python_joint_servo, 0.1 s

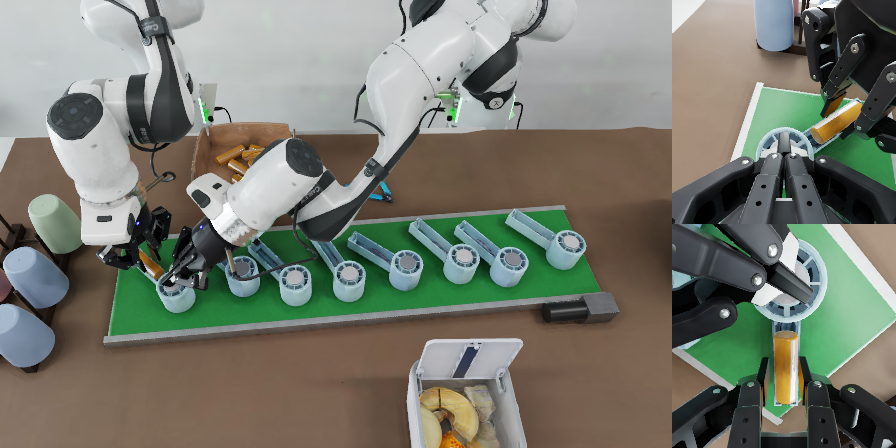R joints 17 6 -12 -126 2 133 -42, 542 -350 85, 0 0 -100, 74 -68 0, 29. L joints -33 60 -30 -63 -4 158 42, 593 -300 97, 18 -70 -69, -97 -25 -1, 0. Camera 1055 -47 880, -59 4 -80, 4 100 2
right.servo_j([0.295, 0.104, -0.207, -2.200, 0.030, 2.324, -0.736])
right.gripper.move(0.029)
left.servo_j([-0.570, 1.043, -0.531, -1.100, -0.065, 2.764, 0.736])
left.gripper.move(0.000)

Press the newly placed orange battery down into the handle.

right.servo_j([0.294, 0.077, -0.211, -2.195, 0.013, 2.291, -0.730])
right.gripper.move(0.028)
left.servo_j([-0.565, 1.044, -0.530, -1.118, -0.065, 2.764, 0.739])
